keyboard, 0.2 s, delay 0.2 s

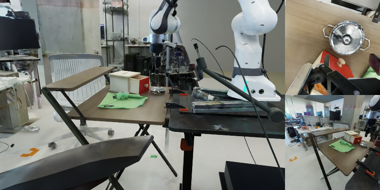R 78 223 1300, -1 100 2, 12 2 -99, 76. Camera 355, 0 27 96, 100 0 0

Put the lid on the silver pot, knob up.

> f2 z12
